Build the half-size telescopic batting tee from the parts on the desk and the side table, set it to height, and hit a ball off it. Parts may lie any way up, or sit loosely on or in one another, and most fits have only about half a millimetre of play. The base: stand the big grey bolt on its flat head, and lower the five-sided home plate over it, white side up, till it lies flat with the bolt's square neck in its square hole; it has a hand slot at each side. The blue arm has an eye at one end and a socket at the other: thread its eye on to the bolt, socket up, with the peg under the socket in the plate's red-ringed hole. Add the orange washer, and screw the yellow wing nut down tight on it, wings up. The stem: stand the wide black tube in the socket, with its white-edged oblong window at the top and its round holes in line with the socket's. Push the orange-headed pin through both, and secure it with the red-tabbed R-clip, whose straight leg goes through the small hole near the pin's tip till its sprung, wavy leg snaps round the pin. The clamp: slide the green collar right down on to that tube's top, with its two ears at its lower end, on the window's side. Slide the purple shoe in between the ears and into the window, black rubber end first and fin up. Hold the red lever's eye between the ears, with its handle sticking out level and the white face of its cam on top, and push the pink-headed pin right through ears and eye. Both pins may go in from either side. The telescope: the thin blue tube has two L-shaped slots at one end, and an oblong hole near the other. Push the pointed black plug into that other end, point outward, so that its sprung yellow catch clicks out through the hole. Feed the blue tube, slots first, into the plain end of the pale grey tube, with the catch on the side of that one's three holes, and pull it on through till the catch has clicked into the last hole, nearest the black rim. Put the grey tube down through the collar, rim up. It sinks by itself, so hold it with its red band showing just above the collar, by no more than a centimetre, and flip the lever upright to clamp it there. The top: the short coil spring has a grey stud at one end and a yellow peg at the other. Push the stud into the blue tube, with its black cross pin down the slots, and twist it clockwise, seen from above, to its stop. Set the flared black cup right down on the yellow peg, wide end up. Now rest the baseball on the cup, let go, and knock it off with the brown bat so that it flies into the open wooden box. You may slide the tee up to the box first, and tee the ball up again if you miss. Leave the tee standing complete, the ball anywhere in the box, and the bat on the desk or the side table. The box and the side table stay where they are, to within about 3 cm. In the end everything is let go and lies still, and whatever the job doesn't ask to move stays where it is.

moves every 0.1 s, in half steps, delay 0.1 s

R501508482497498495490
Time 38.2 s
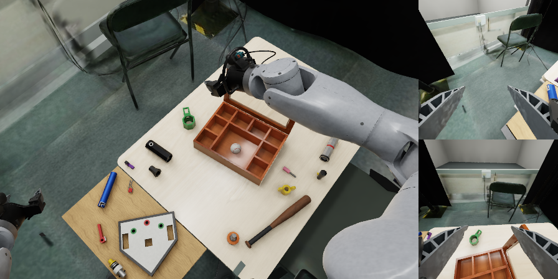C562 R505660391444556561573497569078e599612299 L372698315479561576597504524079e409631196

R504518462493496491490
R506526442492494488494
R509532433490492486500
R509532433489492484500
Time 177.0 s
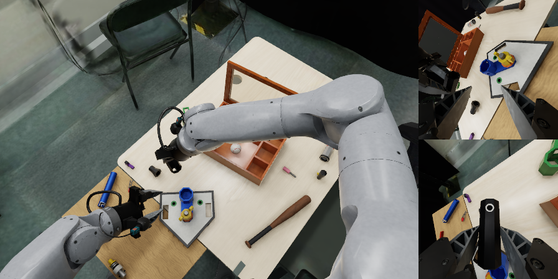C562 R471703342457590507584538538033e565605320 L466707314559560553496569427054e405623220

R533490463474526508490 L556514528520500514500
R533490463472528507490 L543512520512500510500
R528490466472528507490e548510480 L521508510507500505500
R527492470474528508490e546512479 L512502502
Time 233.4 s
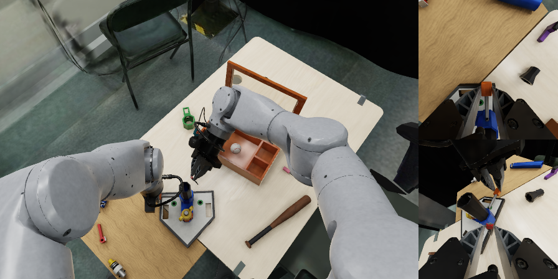C562 R489708330454565440455541579016e554626313 L462717318500600500496500600018e449587275

L508500499
L508500499
L506502499
L504502499
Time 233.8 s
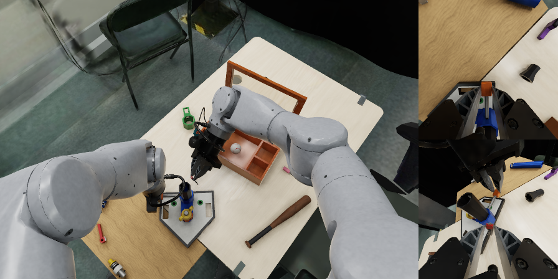C562 R489708330454565440455541579016e554626313 L464717318500600500497500600018e450587276

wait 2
L508500499500500500507
L514500498
L518500499
L516500499
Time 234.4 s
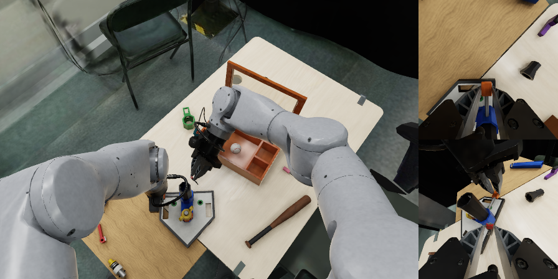C562 R489708330454565440455541579016e554626313 L465717318500600500496500600019e451587276

L516500499
L516500499
L512500500
L512500500
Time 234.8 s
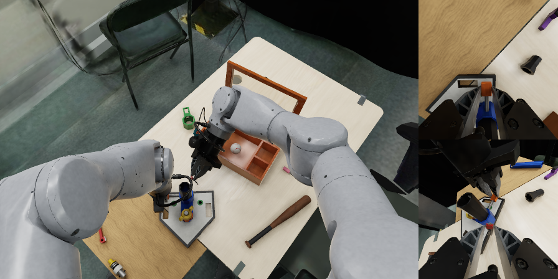C562 R489708330454565440455541579016e554626313 L468717318500600500496500600019e452587276

L513500498
L510500500
L504500499
hold
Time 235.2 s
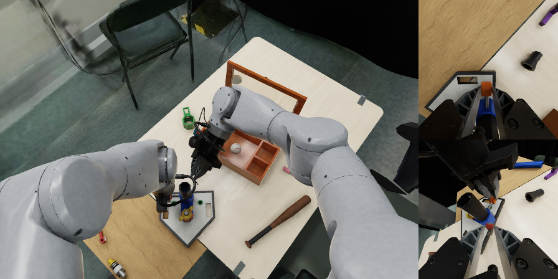C562 R489708330454565440455541579016e554626313 L470717318500600500497500600019e453587276

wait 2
L506500499
L514500500
L518500499
L518500499
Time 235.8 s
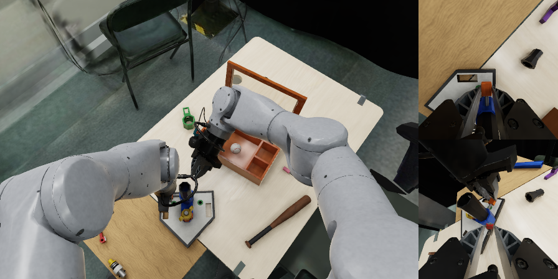C562 R489708330454565440455541579016e554626313 L472717318499600500496500600019e454587276

L512500500
L514500500
L516500501
L512500500
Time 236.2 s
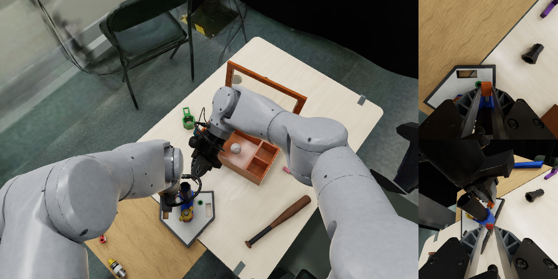C562 R489708330454565440455541579016e554626313 L474717318499600500496500600019e455587276

L512500500
L514500500
L512500500
L506500499e492506499
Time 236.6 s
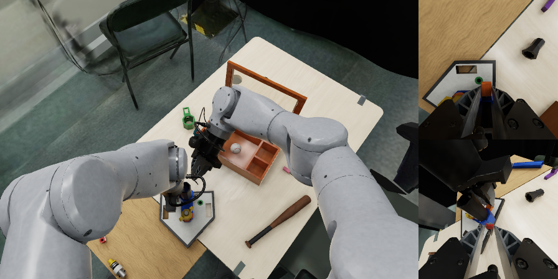C562 R489708330454565440455541579016e554626313 L476717318499600500496500600019e456588277

L504500499e492504499
L504500499
L504500499
L504500499
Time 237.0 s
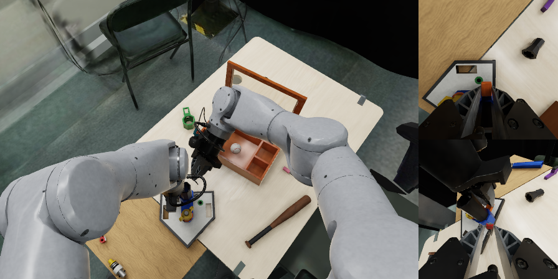C562 R489708330454565440455541579016e554626313 L476717318499600500496500600018e455588276

hold
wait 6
L500500500500498502490
hold
hold
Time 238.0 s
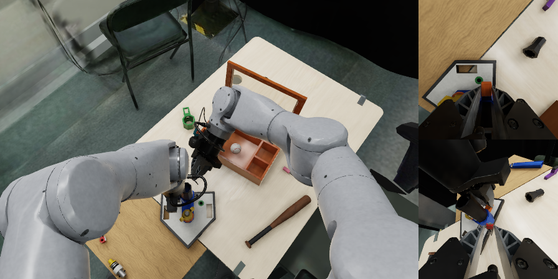C562 R489708330454565440455541579016e555626313 L477717318499600500496500600018e455588276

hold
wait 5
R511488486503504505490
R520478469507508507490
R542472454509512510490
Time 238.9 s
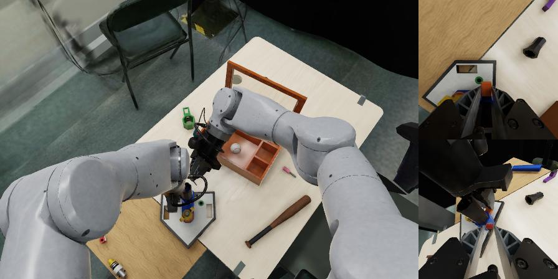C562 R488706328451565442456539581016e561625312 L477717318499600500496500600018e455588276

R550472448510516510490
R553472442512518510490
R551474438514520513490
R552478436516522515490
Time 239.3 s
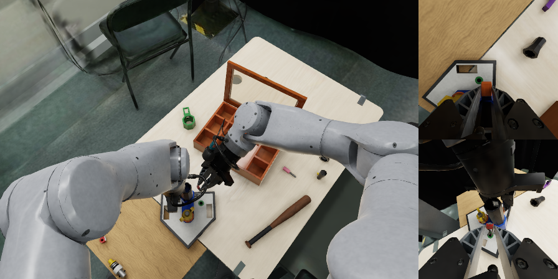C562 R495700318438565456464527589016e586619306 L477717318499600500496500600018e455588276

R541488452510514510490
R526492468510516510490
R505486485517524517490
R490494496517526519490
